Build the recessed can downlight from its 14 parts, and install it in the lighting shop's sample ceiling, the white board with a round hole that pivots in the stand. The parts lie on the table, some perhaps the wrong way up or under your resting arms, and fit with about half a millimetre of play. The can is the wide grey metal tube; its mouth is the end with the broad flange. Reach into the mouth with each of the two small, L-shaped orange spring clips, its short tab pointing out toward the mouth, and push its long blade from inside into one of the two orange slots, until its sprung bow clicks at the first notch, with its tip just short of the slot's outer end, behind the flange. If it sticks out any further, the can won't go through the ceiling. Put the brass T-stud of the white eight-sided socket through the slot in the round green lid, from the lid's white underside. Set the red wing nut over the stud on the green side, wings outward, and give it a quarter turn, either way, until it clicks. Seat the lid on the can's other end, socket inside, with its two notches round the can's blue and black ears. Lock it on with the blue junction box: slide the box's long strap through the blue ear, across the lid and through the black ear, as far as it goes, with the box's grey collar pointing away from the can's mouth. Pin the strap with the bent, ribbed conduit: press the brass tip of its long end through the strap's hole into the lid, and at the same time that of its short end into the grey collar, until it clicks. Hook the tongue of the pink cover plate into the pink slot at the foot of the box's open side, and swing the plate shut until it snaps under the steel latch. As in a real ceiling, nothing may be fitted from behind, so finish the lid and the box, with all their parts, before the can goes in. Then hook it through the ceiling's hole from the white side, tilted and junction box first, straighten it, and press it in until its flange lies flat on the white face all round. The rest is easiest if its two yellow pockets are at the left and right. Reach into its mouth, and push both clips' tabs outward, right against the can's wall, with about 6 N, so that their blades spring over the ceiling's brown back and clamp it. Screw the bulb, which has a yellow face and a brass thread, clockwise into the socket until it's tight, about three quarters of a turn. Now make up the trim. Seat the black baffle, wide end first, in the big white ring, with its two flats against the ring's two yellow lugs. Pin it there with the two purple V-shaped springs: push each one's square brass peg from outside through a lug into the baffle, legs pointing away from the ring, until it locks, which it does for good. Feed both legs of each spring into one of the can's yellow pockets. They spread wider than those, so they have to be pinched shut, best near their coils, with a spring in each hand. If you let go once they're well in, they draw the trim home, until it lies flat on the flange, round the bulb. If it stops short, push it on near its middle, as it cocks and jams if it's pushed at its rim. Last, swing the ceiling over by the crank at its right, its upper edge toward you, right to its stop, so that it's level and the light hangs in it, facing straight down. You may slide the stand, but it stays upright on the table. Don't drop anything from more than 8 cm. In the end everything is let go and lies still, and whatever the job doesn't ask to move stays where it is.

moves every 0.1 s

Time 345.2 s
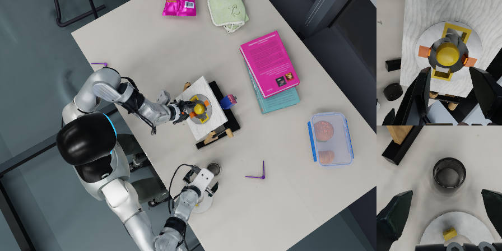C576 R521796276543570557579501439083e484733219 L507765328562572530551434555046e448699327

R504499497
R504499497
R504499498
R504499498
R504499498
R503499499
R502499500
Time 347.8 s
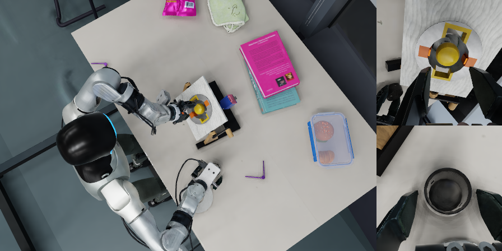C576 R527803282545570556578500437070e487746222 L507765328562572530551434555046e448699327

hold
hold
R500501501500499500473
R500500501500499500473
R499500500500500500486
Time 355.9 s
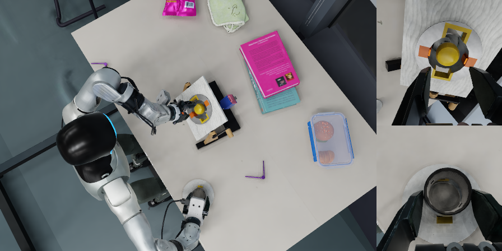C576 R513801258519560578597499477054e481736216 L507765328562572530551434555046e448699327

R495511495496501504490
R494511495496501504490
R494511494496501504490
R494511494496501504490
R494511494496501504490
R494511494496501504490
R494511494496501504490
R496506495497501503490
R497502497498500502490
R498498498499500501490
R499495499
R500494501500505500490
R501494503500509500490
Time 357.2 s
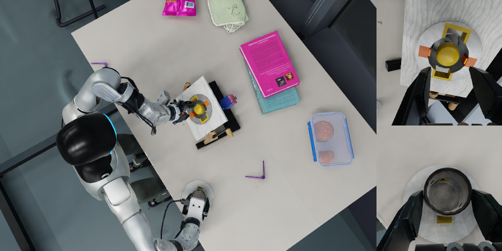C576 R513800257522561576596499474054e481733216 L507765328562572530551434555046e448699327

R501496503500514501490
R500498502499516502490
R499501500499518503490
R499501500499518503490
R499502500498519503490
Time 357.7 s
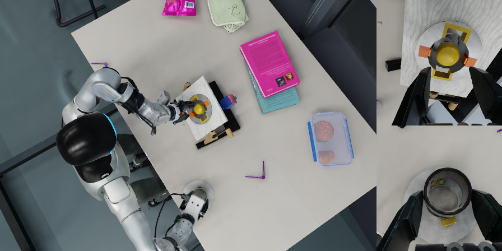C576 R514798258537563568588499452054e481729217 L507765328562572530551434555046e448699327

R499502500498518503490
R497502501498518504490
R497502500498518504490
R497502500498518503490
R497502500498518503490
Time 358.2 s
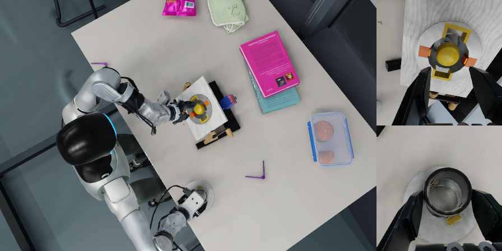C576 R514799257554567551569500427054e481727218 L507765328562572530551434555046e448699327

R497501500498518503490
R497501501499518503490
R497500502499517503490
R497500503499517503490
R497500503500511502490
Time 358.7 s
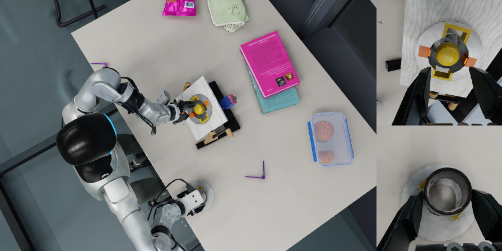C576 R514799256564570532546499411054e481728218 L507765328562572530551434555046e448699327

R496501504501504501490
R498500504
R498500505
R498499505
R498499504
R498499504
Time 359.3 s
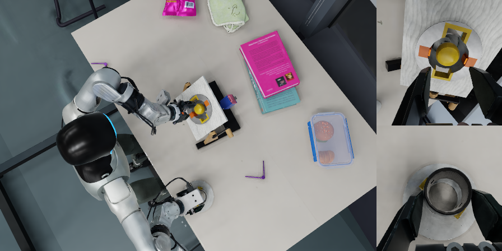C576 R514799256564570530543499410054e481728217 L507765328562572530551434555046e448699327

R499500503
R499500502
hold
hold
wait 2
R499500500497501502490
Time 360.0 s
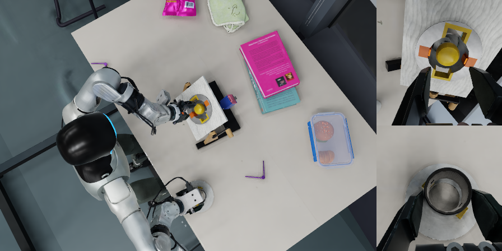C576 R514799257564570531544500410054e481729218 L507765328562572530551434555046e448699327

R499500500495501503490
R498501498493501504490
R498502497493501504490
R498502498493502505490
R498501498493502505490
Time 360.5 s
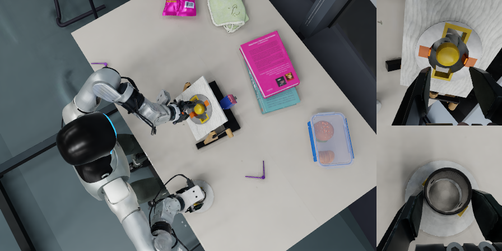C576 R513799257561575525543495410054e481727218 L507765328562572530551434555046e448699327

R498503498495501503490
R499504498497501502490
R500504499
R502504498
R502503499
